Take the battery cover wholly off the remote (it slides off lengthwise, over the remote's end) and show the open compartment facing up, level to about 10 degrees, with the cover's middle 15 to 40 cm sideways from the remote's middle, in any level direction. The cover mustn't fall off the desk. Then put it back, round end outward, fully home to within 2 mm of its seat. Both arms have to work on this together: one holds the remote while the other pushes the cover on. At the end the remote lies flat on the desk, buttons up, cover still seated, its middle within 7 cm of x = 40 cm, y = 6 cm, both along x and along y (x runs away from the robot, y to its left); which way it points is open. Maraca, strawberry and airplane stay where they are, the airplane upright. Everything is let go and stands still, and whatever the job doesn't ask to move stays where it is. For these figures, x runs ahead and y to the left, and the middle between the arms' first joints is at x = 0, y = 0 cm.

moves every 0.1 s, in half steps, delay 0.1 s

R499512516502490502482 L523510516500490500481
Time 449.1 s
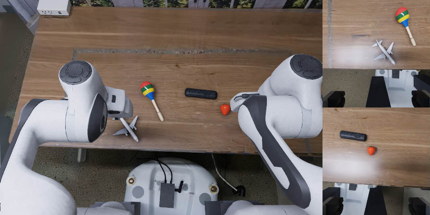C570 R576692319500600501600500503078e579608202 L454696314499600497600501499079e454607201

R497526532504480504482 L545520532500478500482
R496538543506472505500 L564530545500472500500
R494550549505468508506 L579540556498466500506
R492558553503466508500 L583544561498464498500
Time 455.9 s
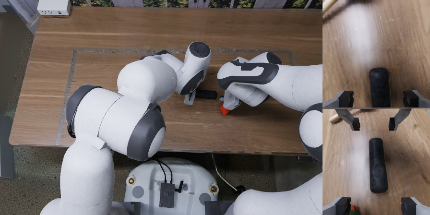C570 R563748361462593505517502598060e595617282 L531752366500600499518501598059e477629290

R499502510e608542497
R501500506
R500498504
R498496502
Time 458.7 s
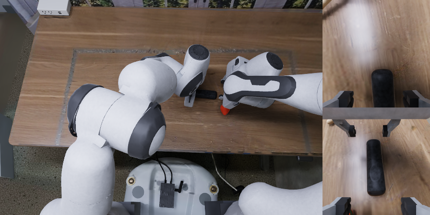C570 R562749363461592506518501598060e610623281 L531755365501600498517502599059e477631292

L516542519504490502500
L516538521504490502500
L516530521504492502500
L514528521504494502500
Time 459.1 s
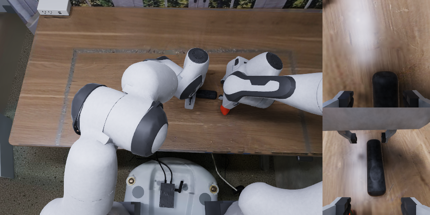C570 R562749363461592506518501598060e610623281 L531760364501600498514502599059e478633293

L514528521504494502500
L512530521504496502500
L512530521504496502500
L512528519504496502500
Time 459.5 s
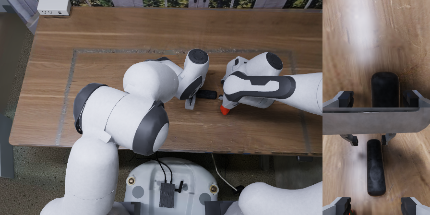C570 R562749363461592506518501598060e610623281 L532762364501600498513502599059e479634294

L512522519504496502500
L512518519506496501500
L512516519506496501500
L510516519504496502500
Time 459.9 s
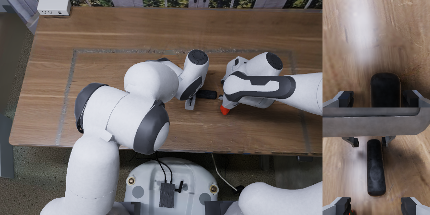C570 R562749363461592506518501598060e610623281 L532763365501600498513502599059e479635295

L509516515
L507512511
L505508508
L500502504
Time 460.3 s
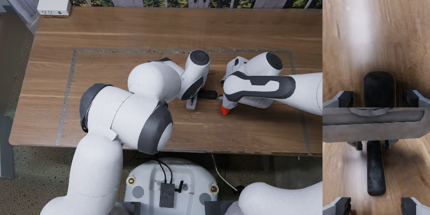C570 R562749363461592506518501598060e610623281 L533765366500600499512501599059e481637295

hold
L498496500
L498496498
L498496496
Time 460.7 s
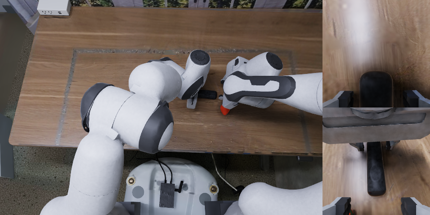C570 R562749363461592506518501598060e610623281 L533765367500600500511500599059e481638296

L498496496
L498496496
L498496496
L498496496
L498496496
L498496496
L498496496
L498496496
L498496496
L498496496
L498498496
L498498496
L498498496
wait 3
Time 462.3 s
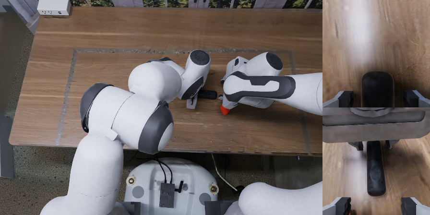C570 R562749363461592506518501598060e610623281 L533765367500600500512500599059e481637295

hold
L502502500500500500495
L502502500500500500495
L502502500500500500492
L502502500500500500492
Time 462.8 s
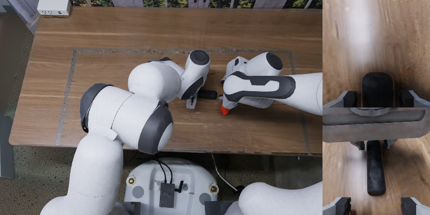C570 R562749363461592506518501598060e610623281 L533765367500600500511500599050e481637295

R488500499 L490502501500500500495
R476500500 L480502500500500500492
R466500499 L468502501500500500492
R460500499 L462500501502500500492
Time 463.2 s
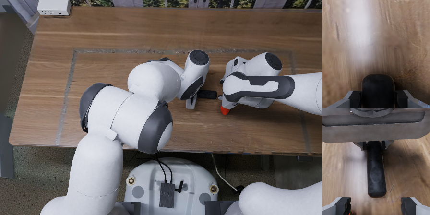C570 R561749363461592506517501598060e610623282 L532765367500600499511501599038e480637295

R462500499 L460500499502502500495
R466500501 L464500499502502500495
R474500500498506498500 L470500501502502500506
R484500501498506498500 L480500500
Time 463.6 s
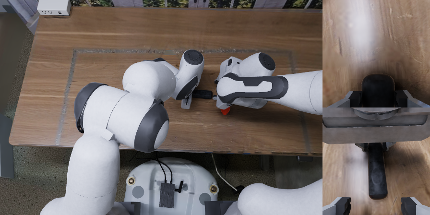C570 R555749362460592506516500599060e608623283 L527765366500600499510501599038e478636295

R486500501498506498500 L482500502
R486500501 L482500502
R482500502 L478500502
R482500502 L476500504
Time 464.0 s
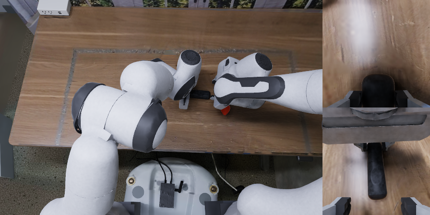C570 R553749362461592507517500599060e606623284 L525765366500600498510502599038e477635295

R486500501 L480500504
R492500501 L486500503
R496498502 L492500503
L494500504
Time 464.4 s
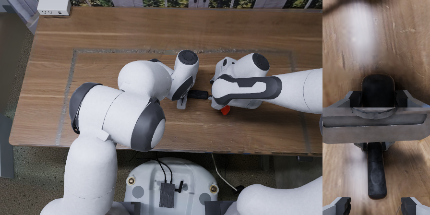C570 R551749362461592507517500599060e605623285 L522765366500600498510502599038e476635295

L496500504
L496500504
L496500502
hold
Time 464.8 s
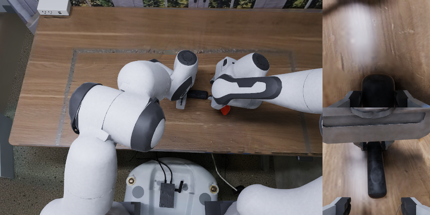C570 R551749362461592507518501598060e605623284 L522765366500600499511501599038e476634295

hold
hold
hold
hold
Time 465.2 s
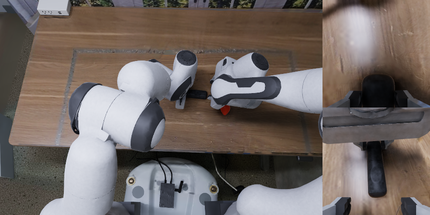C570 R551748362461592507519501598060e605623284 L522765367500600500511500599038e476634295

hold
hold
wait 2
R490528503500494500500
R482548506500492502500
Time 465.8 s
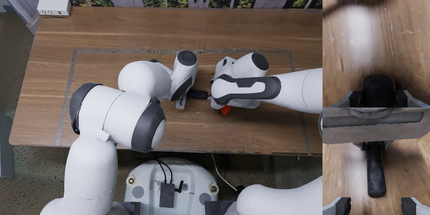C570 R551749362461592507519501598060e605623285 L522765366500600500512500599038e477634295

R480550506502490502500
R475556510503492506500
R477556512503492506500
R479554514503492508500
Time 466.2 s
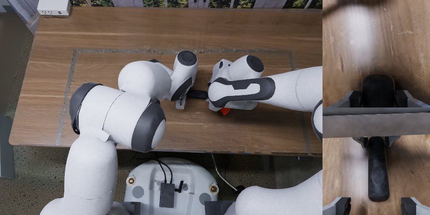C570 R549754362463593505516501599060e603626288 L522765366500600500512500599038e477634295

R481550514503492508500
R483544513503492506500
R487534511503494506500
R487530511503496506500
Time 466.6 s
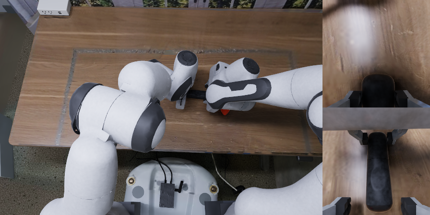C570 R547759362462592504513501599060e604630292 L522765366500600500512500599038e477634295

R487528509503496506500
R489528509504496504500
R489526509504496504500
R491524509502496504500
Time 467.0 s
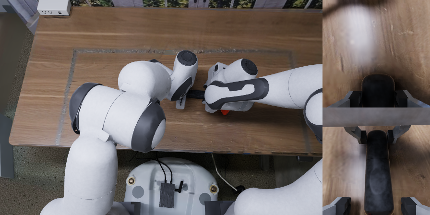C570 R546761363461592504513501599060e603632294 L522765366500600500511500599038e477634295

R491522507502496504500
R491522509
R493520507502496504495
R493516507502496504495
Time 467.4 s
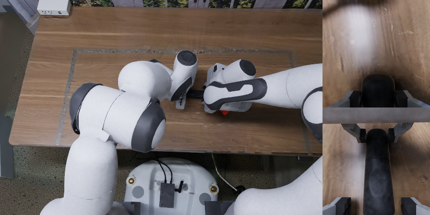C570 R546763363461592504513501599057e603632295 L522765366500600500511500599038e477634295

R495514506
R495514506
R495514506
R495514506
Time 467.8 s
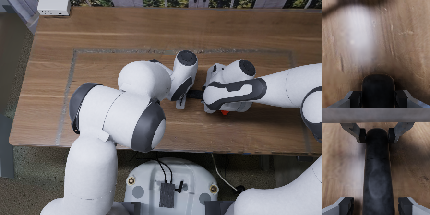C570 R545763363461592504512501599053e603633296 L522765366500600500511500599038e477634295

R496510504
R498506502
hold
hold
